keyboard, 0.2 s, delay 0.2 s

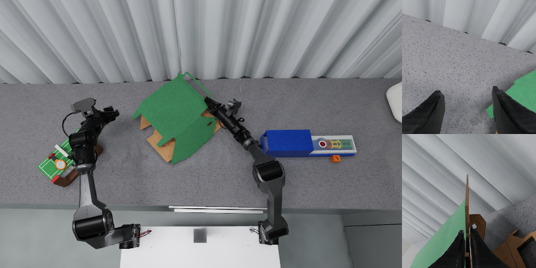R 35 954 562, -68 -3 73, 48 74 47, 2. L -376 840 444, -6 63 77, 95 -20 24, 43. Camera 1056, 0 92 38, 100 0 0

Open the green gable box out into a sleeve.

R> s1 x2 L> d21 w3 i1 e2
